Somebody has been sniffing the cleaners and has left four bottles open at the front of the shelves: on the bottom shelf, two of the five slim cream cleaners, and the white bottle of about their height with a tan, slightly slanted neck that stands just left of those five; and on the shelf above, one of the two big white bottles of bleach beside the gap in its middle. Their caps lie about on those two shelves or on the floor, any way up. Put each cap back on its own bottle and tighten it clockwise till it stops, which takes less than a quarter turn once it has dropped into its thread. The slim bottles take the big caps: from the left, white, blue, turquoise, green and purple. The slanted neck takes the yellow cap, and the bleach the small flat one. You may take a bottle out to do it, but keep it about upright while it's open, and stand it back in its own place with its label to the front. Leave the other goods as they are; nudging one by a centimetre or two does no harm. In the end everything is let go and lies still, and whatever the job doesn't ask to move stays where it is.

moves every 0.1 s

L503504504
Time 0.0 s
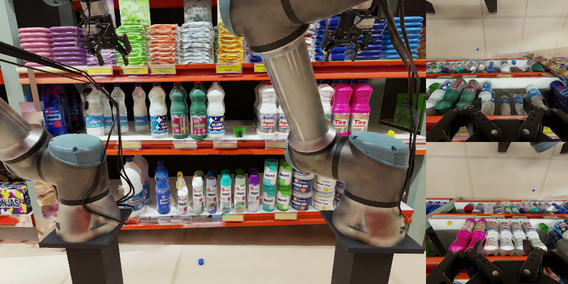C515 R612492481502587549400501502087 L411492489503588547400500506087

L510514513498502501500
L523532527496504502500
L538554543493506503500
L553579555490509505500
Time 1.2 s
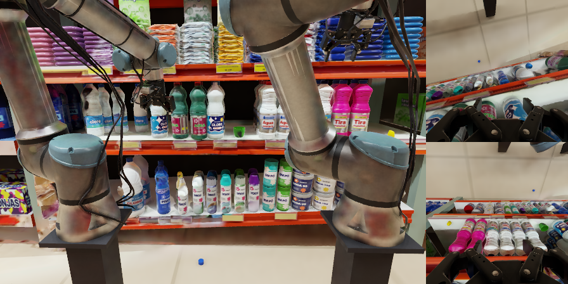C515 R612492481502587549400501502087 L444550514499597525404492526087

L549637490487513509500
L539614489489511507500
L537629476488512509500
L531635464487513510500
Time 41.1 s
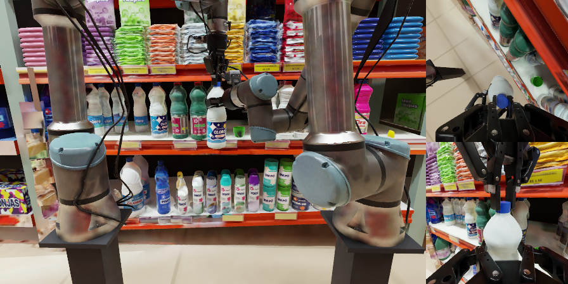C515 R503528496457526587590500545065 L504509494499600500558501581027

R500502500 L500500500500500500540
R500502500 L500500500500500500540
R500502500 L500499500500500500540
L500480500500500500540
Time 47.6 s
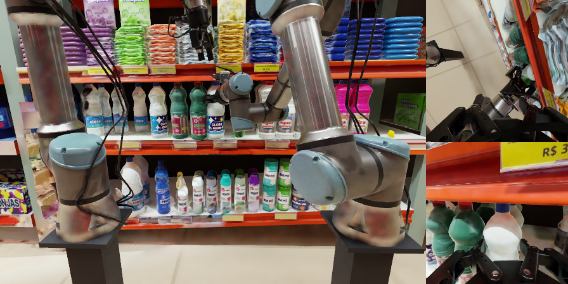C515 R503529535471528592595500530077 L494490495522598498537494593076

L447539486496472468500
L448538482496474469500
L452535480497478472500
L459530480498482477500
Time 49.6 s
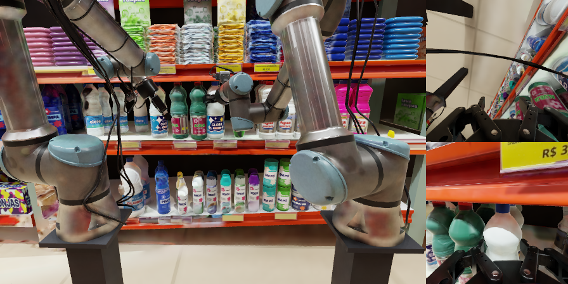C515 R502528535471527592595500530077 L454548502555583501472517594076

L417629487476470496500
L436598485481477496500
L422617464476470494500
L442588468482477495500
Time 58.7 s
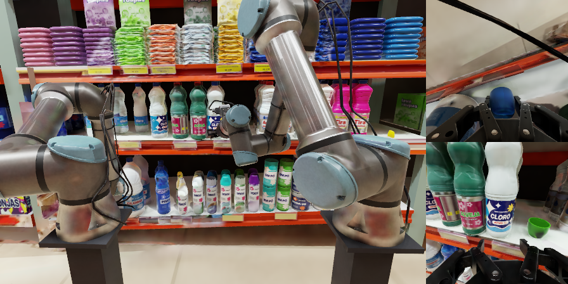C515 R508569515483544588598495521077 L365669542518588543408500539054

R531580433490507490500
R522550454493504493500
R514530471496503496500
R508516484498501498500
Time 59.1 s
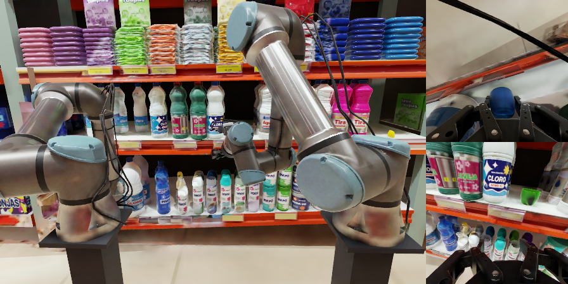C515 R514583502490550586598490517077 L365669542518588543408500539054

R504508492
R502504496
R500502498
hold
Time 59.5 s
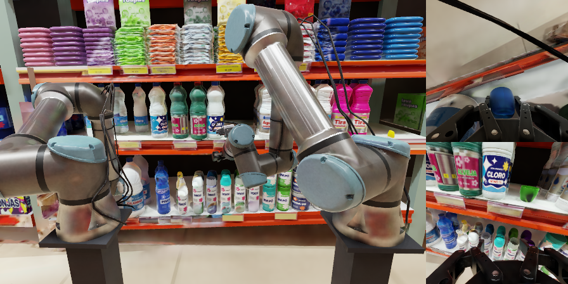C515 R515585501491551586598489517077 L365669542518588543408500539054

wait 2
R498502504
R492510513502502500500
R483522527504503501500
R474537540507505502500
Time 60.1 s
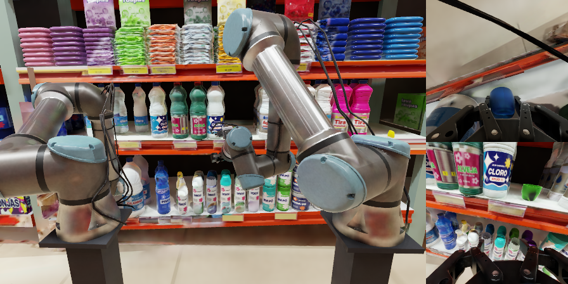C515 R513587503492550586598489516077 L365669542518588543408500539054

R466554549510507503500
R461571553512508504500
R459587550513510506500
R462600542514510507500
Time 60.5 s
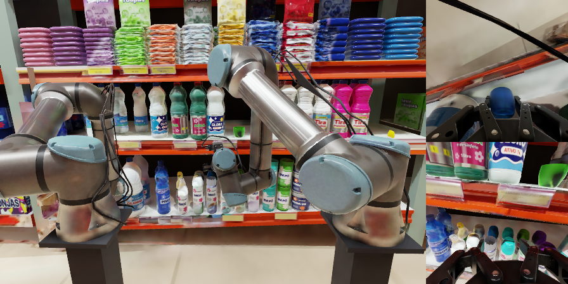C515 R504603516496541591599491509077 L365669542518588543408500539054

R467608530514510507500
R475609518513510507500
R483603507512509507500
R491589499510508506500
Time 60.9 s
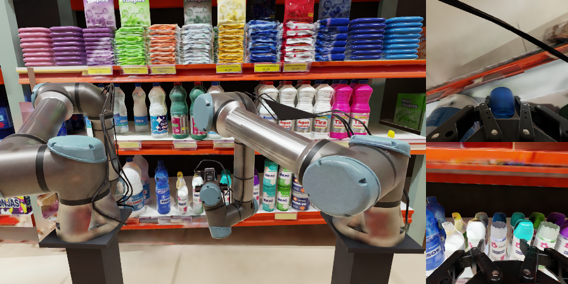C515 R498628521501531595600496500077 L365669542518588543408500539054

R496568495508506505500
R499544495505504504500
R500525497503502502500
R500513499
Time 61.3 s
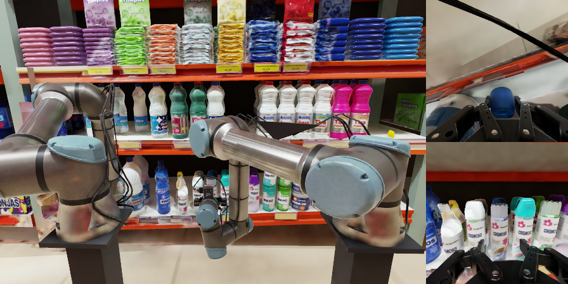C515 R497641520504526596600499496077 L365669542518588543408500539054

R500506500
R499502500
hold
hold
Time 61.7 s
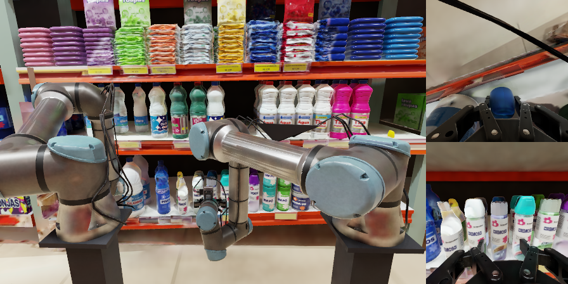C515 R497642520504526597600500496077 L365669542518588543408500539054

hold
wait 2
R500500500500500500484
R500500500500500500484
R500500500500500500484
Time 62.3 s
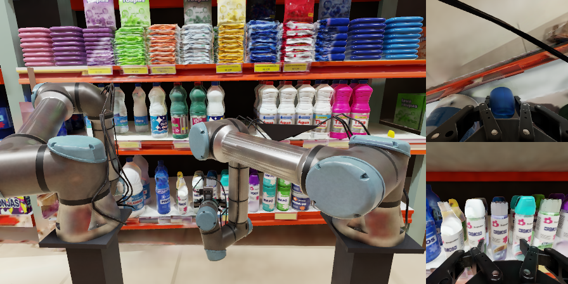C515 R497642520504526597600500496071 L365669542518588543408500539054

hold
hold
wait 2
R500500519
R500499553
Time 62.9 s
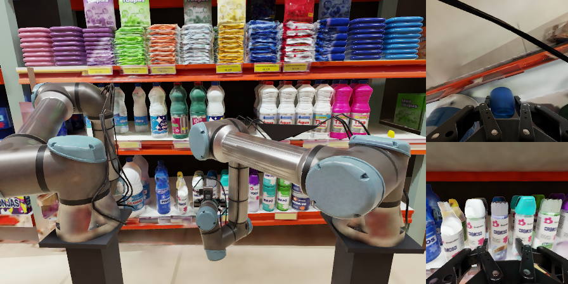C515 R497642521504526597600500496061 L365669542518588543408500539054

R501498571
R502498563
R502499545
R502500526
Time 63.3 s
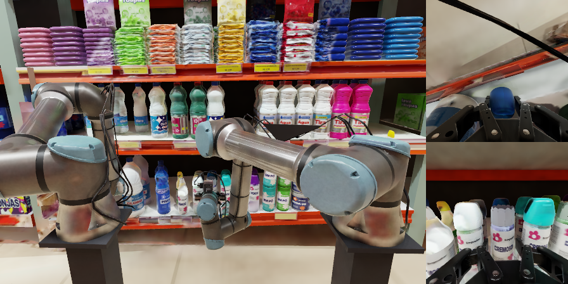C515 R497642535504526597600500496061 L365669542518588543408500539054

R502500513
R502501507
R501501503
R501501502
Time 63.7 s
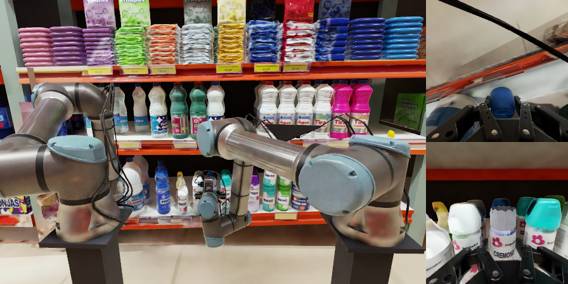C515 R497642538504526597600500496061 L365669542518588543408500539054

hold
hold
hold
hold
R500500499500500500460
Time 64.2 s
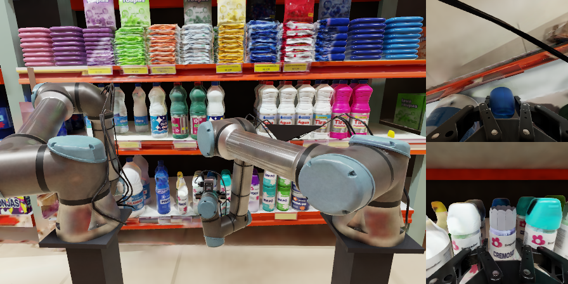C515 R497642538504526597600500496061 L365669542518588543408500539054

R500499499500500500460
R500499499500500500460
hold
R500491499500500500460
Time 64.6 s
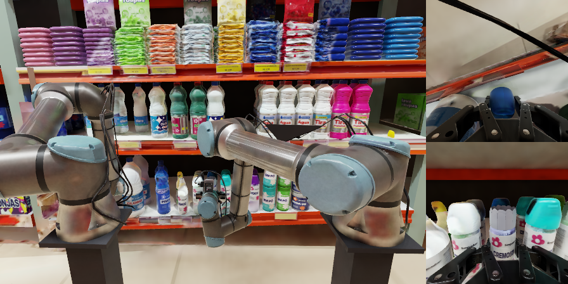C515 R497642538504526597600500496048 L365669542518588543408500539054

R499484500500500500460
R499484500500500500460
R498485501
R499490501
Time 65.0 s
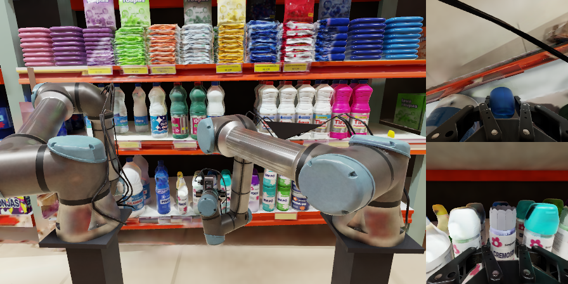C515 R497639538504526596600499496048 L365669542518588543408500539054

R499493501
R499495501
R499497501
R499498501
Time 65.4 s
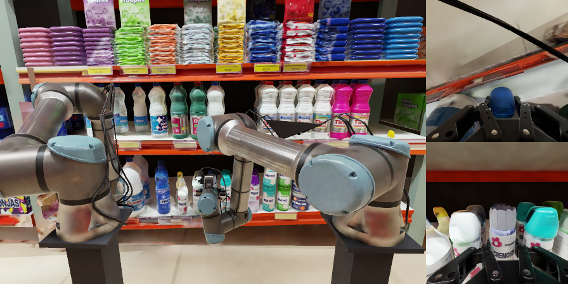C515 R497638538504526596600499496048 L365669542518588543408500539054

hold
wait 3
R496502480500499500490
R490502442500496500490
R489502422500494500490
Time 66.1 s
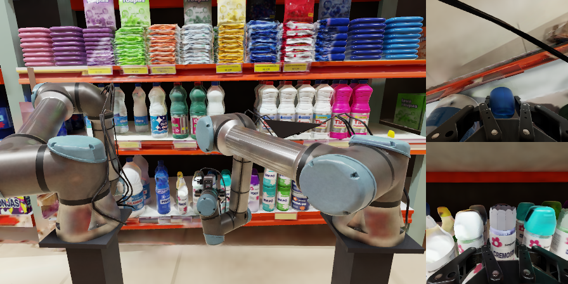C515 R496638533503526597600500497048 L365669542518588543408500539054

R491501431500495500490
R495500450500496500490
R498499472
R500499486
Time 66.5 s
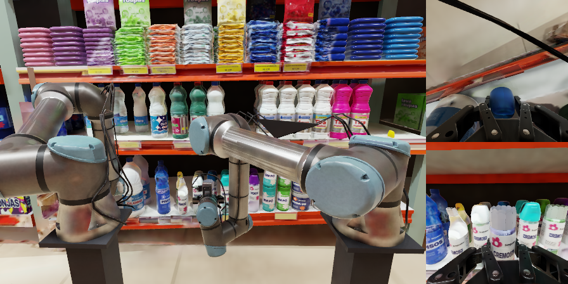C515 R494638520500526597600500500048 L365669542518588543408500539054

R500500493
R500500497
R500500498
hold
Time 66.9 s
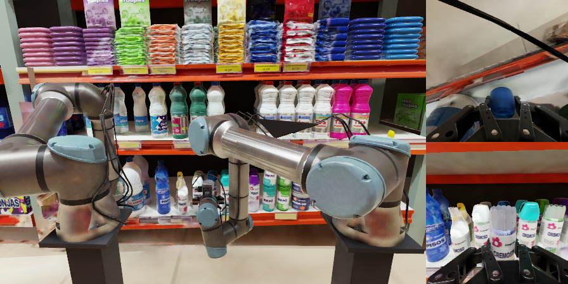C515 R494638518499526597600499501048 L365669542518588543408500539054

hold
R482508496500495500490
R437529481499483500490
R381554454499466500490
R390552455499468500490
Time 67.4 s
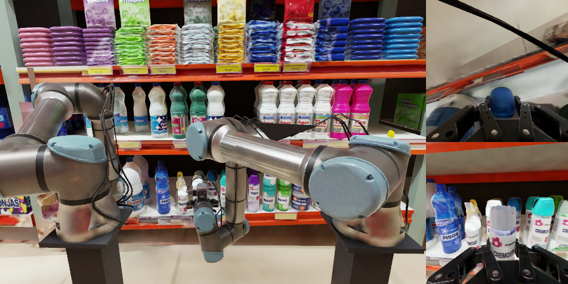C515 R481643514488526596599500513048 L365669542518588543408500539054

R414542462499475500490
R396550440500468500490
R384557420500463500490
R401549429500468500490
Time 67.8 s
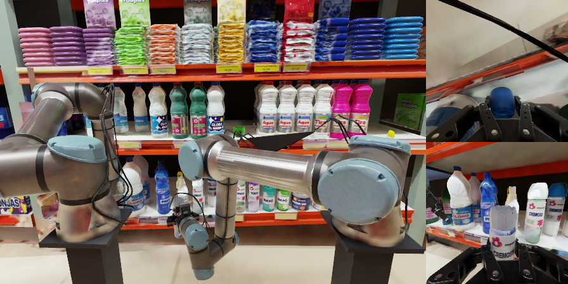C515 R456655501463526589592500538048 L365669542518588543408500539054

R414544431500471500490
R445529452500480500490
R467519469500488499490
R482511483500493499490
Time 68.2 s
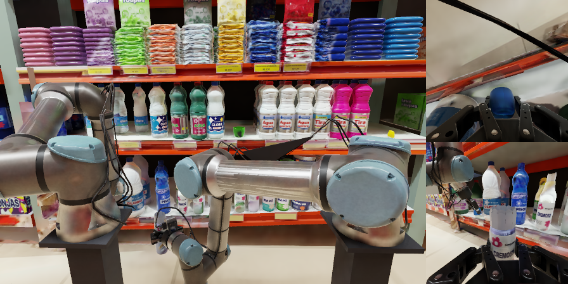C515 R439662488447526580583500555048 L365669542518588543408500539054

R491507492500497499490
R496505496
R498504498
R500503499
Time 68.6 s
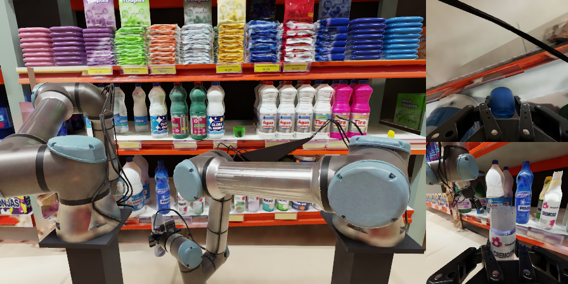C515 R438663487445526579582500557048 L365669542518588543408500539054

R500502500
hold
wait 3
L505490496500503500490
L518467483500511500490
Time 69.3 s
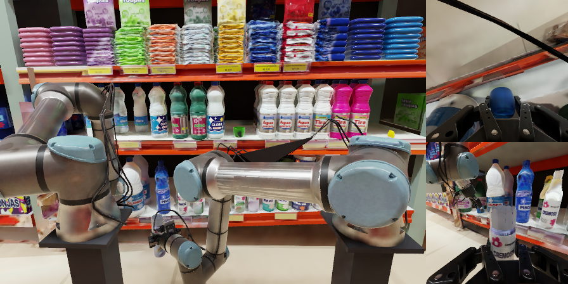C515 R438664487445526579582500557048 L365668542519588543408500539054

L536437463501522500490
L554409440502533499490
L547421446502529499490
L555413432503532499490
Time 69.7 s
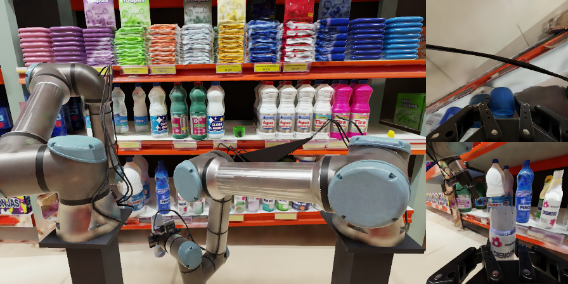C515 R438664487445526579582500557048 L375651532528588539418500558054

L554417427504531498490
L548428433504527498490
L536448449504520498490
L523468467502513499490
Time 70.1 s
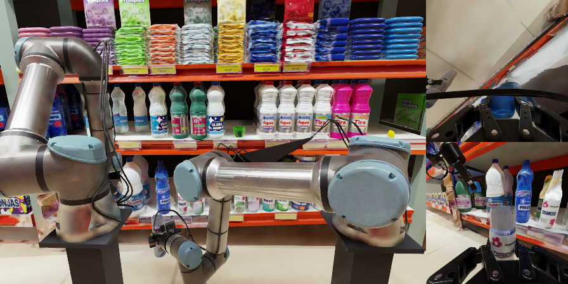C515 R438664487445526579582500557048 L386634516537586535433499574054

L513483482501507499490
L507492491501504500490
L503496495
L502498497
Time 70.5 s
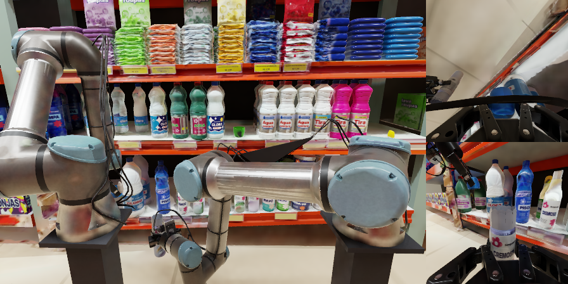C515 R438664487445526579582500557048 L388631513539586534437498577054

hold
hold
hold
L509502499499503500490
L532505493499513501490
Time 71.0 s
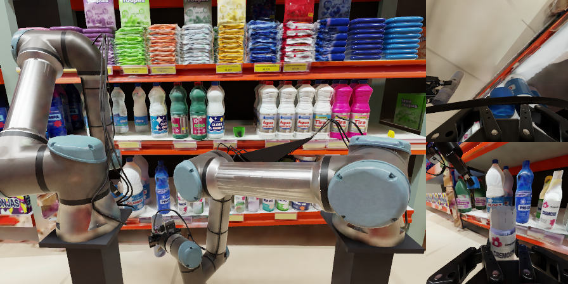C515 R438664487445526579582500557048 L389630513539586534438498578054

L565510483498527502490
L598513467498542503490
L621516450498555504490
L599513455498546503490
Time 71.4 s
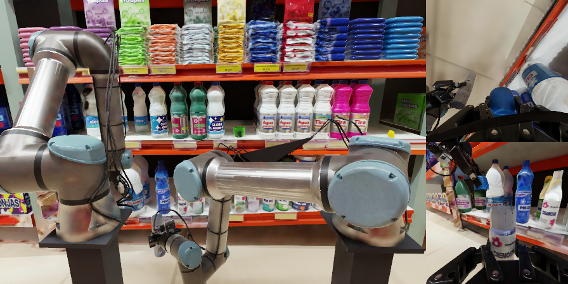C515 R438664487445526579582500557048 L409633506545587520464498593054

L601512443498550503490
L593511436498550502490
L586509433499549502490
L568507441499542501490
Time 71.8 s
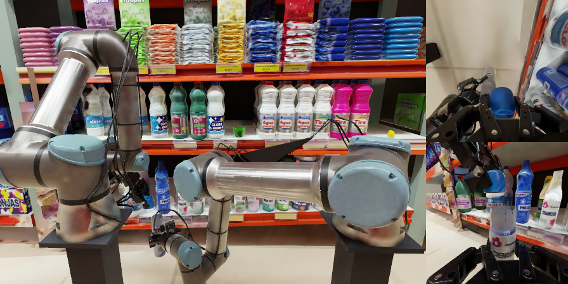C515 R438664487445526579582500557048 L432636492547588499505498600054

L546505458499529501490
L526503474499518500490
L513502486499509500490
L506501493500504500490
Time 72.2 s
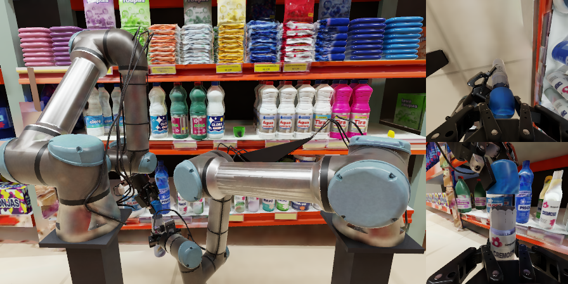C515 R438664487445526579582500557048 L441636484546588490524499597054

L503501497
L501501498
hold
hold
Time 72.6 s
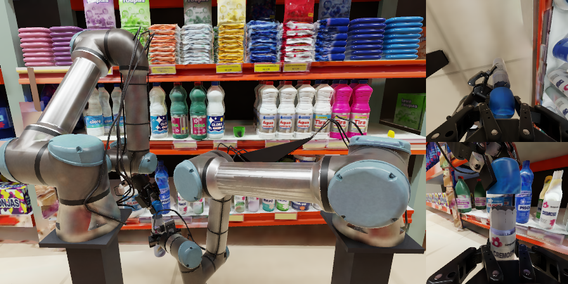C515 R438664487445526579582500557048 L441636484546588489525499597054

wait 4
L499501502
L498502504502500501490
L498505504
L499509504
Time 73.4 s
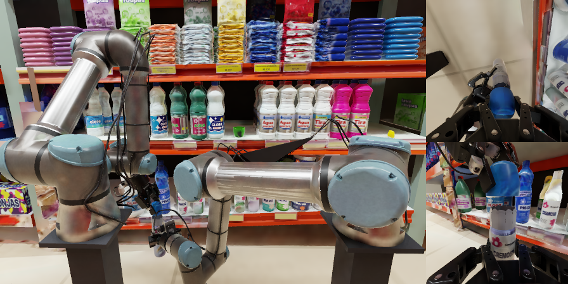C515 R438664487445526579582500557048 L441637484545589490525498597054

L499512502
L500513501
L500512501
L501511501
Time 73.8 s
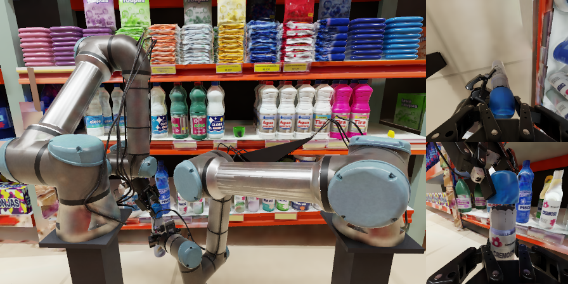C515 R438664487445526579582500557048 L441640484545589491525497597054

L500511500
L501509500
L501508500
L501508500
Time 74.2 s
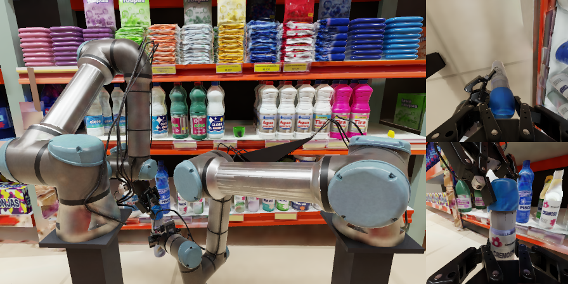C515 R438664487445526579582500557048 L441642484545589491525497597054

L501508500
L501508501
L501508501
L501507501
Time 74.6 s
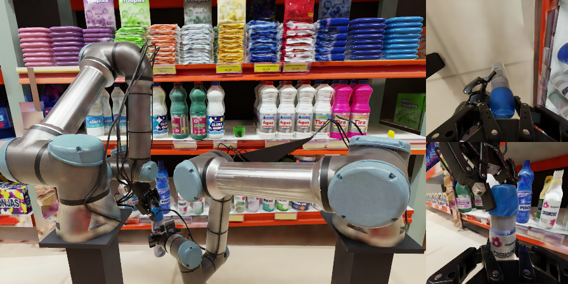C515 R438664487445526579582500557048 L441644484545589491525497597054

L501506500
L501505500
L501505500
L501505500
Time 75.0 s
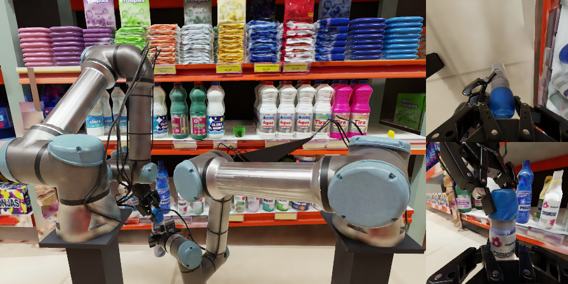C515 R438664487445526579582500557048 L441646484545589491525497597054

L501505501
L501504501
L501504501
L501504501
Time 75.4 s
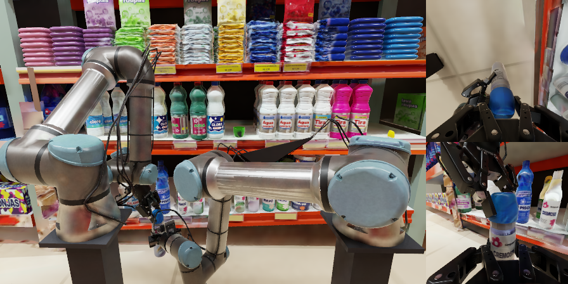C515 R438664487445526579582500557048 L441647484545589491525497597054

L501503500
L501503500
L501503500
L501503501
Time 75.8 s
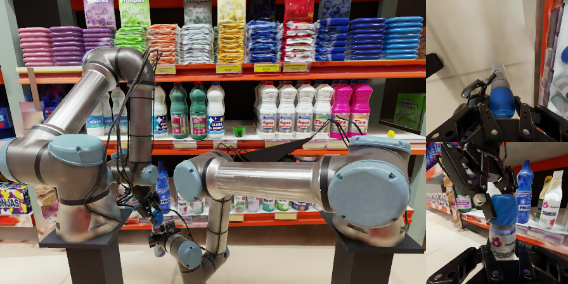C515 R438664487445526579582500557048 L441648484545589491525497597054

L501504501
L501503501
L501502501
hold
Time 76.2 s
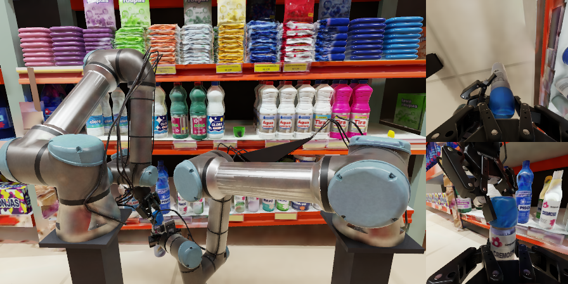C515 R438664487445526579582500557048 L441649484545589491525498597054

hold
hold
L501500500500500499514
L501499500500500499514
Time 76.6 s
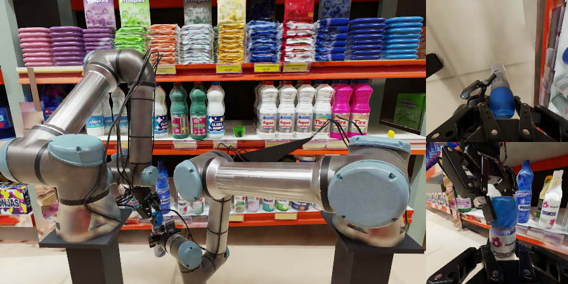C515 R438664487445526579582500557048 L441649484545589491525498597054

L501499500500500499514
L500499500500500499514
L499500500502500506513
L498501500503500513500
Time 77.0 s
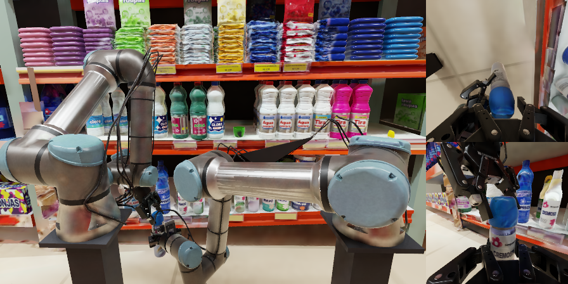C515 R438664487445526579582500557048 L441649484544589491525497597068

L497502500504500520500
L497502501505500524500
L497502501505500526500
L497502501505500527500
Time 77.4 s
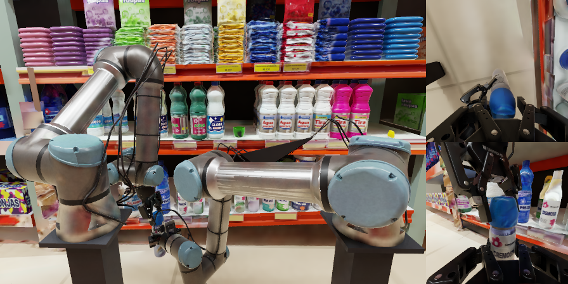C515 R438664487445526579582500557048 L440650484527596494525499597068

L497501501505500527500
L496501501505500527500
L497500501504500521500
L498500501503500514500
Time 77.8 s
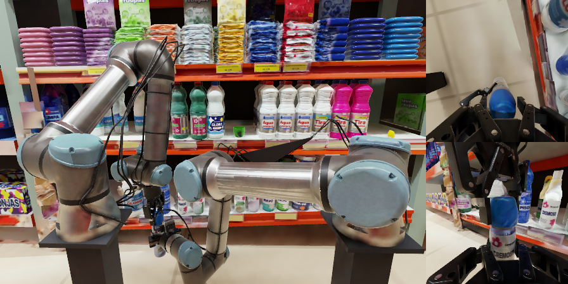C515 R438664487445526579582500557048 L440650485506600498525501597068

L499499500502500508500
L499499500501500504500
hold
hold
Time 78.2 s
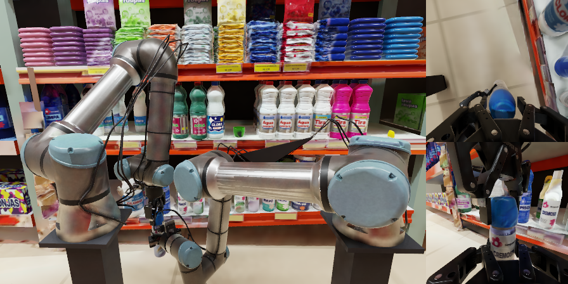C515 R438664487445526579582500557048 L439650485501600499525501597068

hold
hold
hold
L500500500500500500460
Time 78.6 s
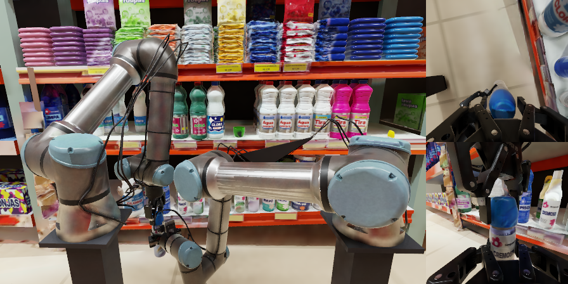C515 R438664487445526579582500557048 L439650485501600499525501597068

L501500500500500500460
L501500500500500500460
hold
L500500500500500500460
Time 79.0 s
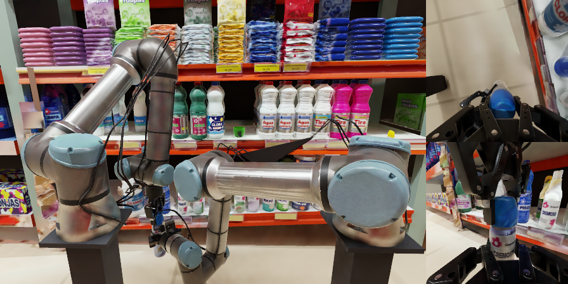C515 R438664487445526579582500557048 L439650485501600499525501597054

L500500500500500500460
L500500500500500500460
L500500500500500500460
L500500500500508499490
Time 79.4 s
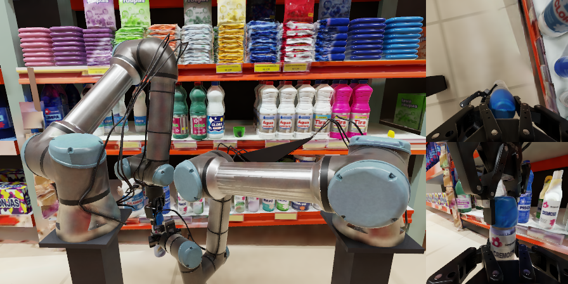C515 R438664487445526579582500557048 L439650485501600499525501597054

L500500500500516499490
L500501500500524499490
L500501500501529499490
L500502500501532499490
